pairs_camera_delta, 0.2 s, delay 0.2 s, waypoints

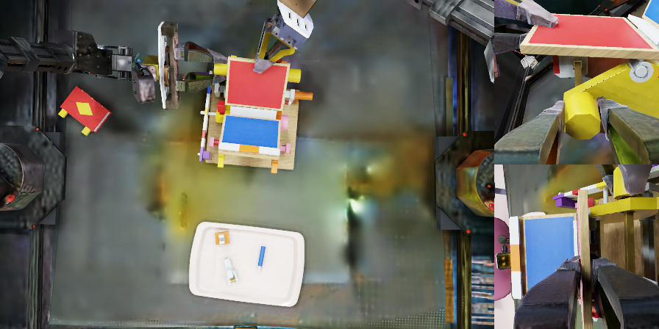R 20 -167 692, -58 62 53, 6 -62 79, 6. L -45 -173 742, 100 9 -1, -7 83 55, 21. Camera 846, -1 -4 -100

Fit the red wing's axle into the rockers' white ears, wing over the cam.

R: position x=+0 y=-4 z=+6 rotation rx=-5.0 ry=-0.7 rz=+0.1 grip=-6 | L: position x=+1 y=+1 z=-1 rotation rx=+0.6 ry=+0.0 rz=+0.5 grip=-21
